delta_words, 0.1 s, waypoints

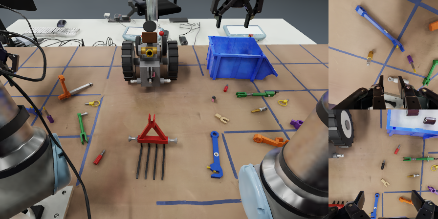R 222 241 631, 1 100 -2, 100 -1 5, 88. L -532 396 521, 16 91 -37, 90 1 43, 28. Camera 562, 1 70 71, 100 -1 0

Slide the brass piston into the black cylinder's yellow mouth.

L left 55 down 46 near 31 tipnear 6 ccw 5 tipright 1 close 1
